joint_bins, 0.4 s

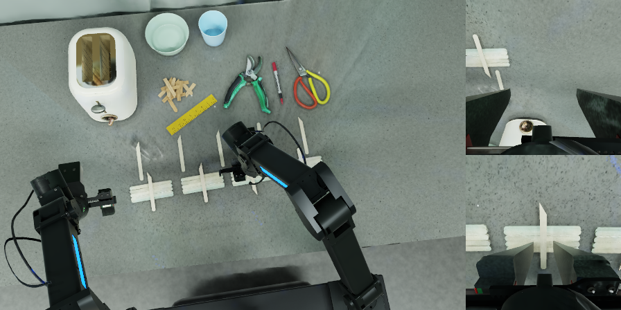R joints 29 130 80 -38 1 28, 343 -64 22, 0 0 -100, -3 100 0, 28. L joints 19 90 54 -38 6 18, 303 345 155, 25 0 -97, 0 100 0, 81. Camera 105 26 1317, 22 -4 -97, -15 -99 0

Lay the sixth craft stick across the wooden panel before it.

125 106 123 114 129 126 104 128 128 128 128 128 128 250
